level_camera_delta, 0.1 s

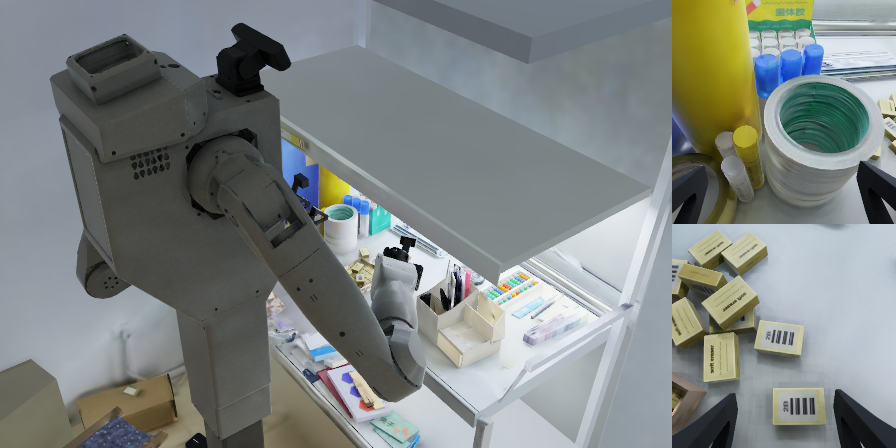R 188 1276 1598, 21 74 64, 94 3 -34, 58. L -59 1180 1790, 76 39 52, 57 -1 -82, 89. Camera 1308, 0 56 83, 100 0 0

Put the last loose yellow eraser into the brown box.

R507495500501501498501 L500500500500500500499
